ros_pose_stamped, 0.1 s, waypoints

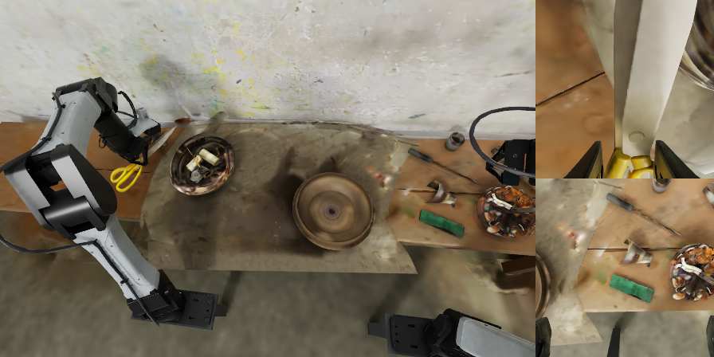R 275 -359 317, 47 -1 -88, 0 -100 1, 98. L 364 476 118, -1 3 -100, -45 -90 -2, 33. Camera 8 16 732, 46 12 -88, 11 -99 -8
right_pose: {position: {x: 0.2749, y: -0.3589, z: 0.3166}, orientation: {x: 0.970, y: 0.001, z: 0.244, w: 0.003}}
right_gripper: {position: 0.0982}
left_pose: {position: {x: 0.3638, y: 0.4765, z: 0.1185}, orientation: {x: -0.973, y: 0.229, z: 0.007, w: 0.014}}
left_gripper: {position: 0.0331}

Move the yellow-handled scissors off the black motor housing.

left_pose: {position: {x: 0.3504, y: 0.5210, z: 0.0999}, orientation: {x: -0.964, y: 0.266, z: 0.027, w: 0.005}}
left_gripper: {position: 0.0000}
